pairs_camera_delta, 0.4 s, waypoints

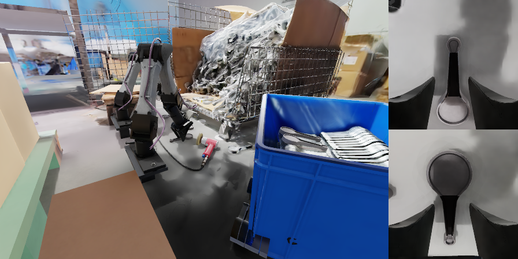R -73 43 971, 38 74 55, 53 31 -79, 52. L -182 -128 1357, 42 66 62, 60 32 -74, 50. Camera 438, 0 -92 -39

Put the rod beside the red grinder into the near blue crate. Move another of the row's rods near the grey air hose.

R: position x=+1 y=-4 z=+4 rotation rx=+0.8 ry=+0.7 rz=+0.4 grip=+1 | L: position x=-1 y=+3 z=+1 rotation rx=-0.7 ry=-0.5 rz=+0.2 grip=+1
